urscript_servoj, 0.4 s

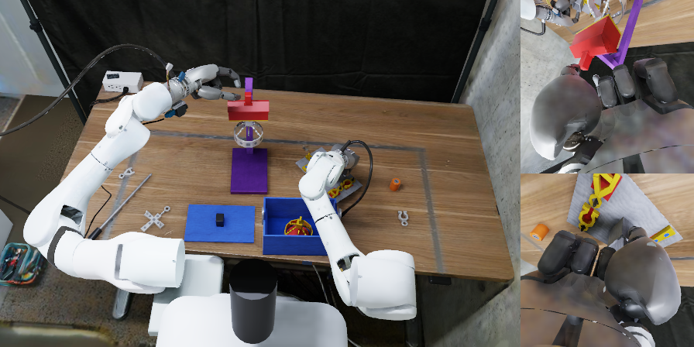R joints -41 -4 -26 -95 -95 -55 55, 598 -173 69, 25 23 -94, -67 74 0, 37, tips 9 -137 240, 13 -188 243, 17 -136 140, 37 -141 133, 51 -143 120. L joints 31 61 11 -126 -17 29 -26, 569 125 415, 11 -76 -64, 99 13 1, 32, tips -38 142 238, -36 183 239, -8 145 143, 13 145 141, 30 153 122. Camera -339 -14 1292, 59 5 -81, 9 -100 1
servoj([-0.7177, -0.0776, -0.4591, -1.6590, -1.6504, -0.9551, 0.9642]) # right
rq_move(156) # right
set_thumb([0.009, -0.137, 0.240]) # right
set_index([0.013, -0.188, 0.243]) # right
set_middle([0.017, -0.136, 0.140]) # right
set_ring([0.037, -0.141, 0.133]) # right
set_little([0.051, -0.143, 0.120]) # right
servoj([0.5422, 1.0719, 0.1891, -2.2019, -0.2932, 0.5148, -0.4603]) # left
rq_move(169) # left
set_thumb([-0.038, 0.142, 0.238]) # left
set_index([-0.036, 0.183, 0.239]) # left
set_middle([-0.008, 0.145, 0.143]) # left
set_ring([0.013, 0.145, 0.141]) # left
set_little([0.030, 0.153, 0.122]) # left

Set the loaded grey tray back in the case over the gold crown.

servoj([-0.7524, -0.1705, -0.4410, -1.7895, -1.5757, -0.8290, 0.9853]) # right
rq_move(255) # right
set_index([0.013, -0.187, 0.243]) # right
servoj([0.6658, 1.1716, 0.0646, -2.1165, -0.2968, 0.2905, -0.5443]) # left
rq_move(176) # left
set_thumb([-0.038, 0.143, 0.238]) # left
set_index([-0.035, 0.182, 0.239]) # left
